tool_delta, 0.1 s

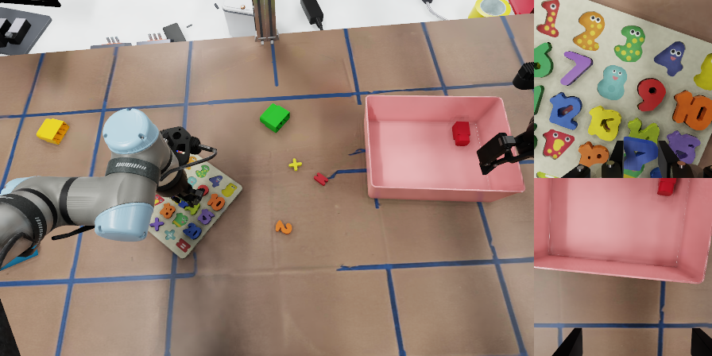R 380 557 254, 0 100 0, 100 0 4, 87. L -241 756 284, 0 100 1, 95 0 -30, 32. Camera 808, -6 91 41, 100 6 0

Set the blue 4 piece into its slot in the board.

R500500500500500500501 L596504502501500453469
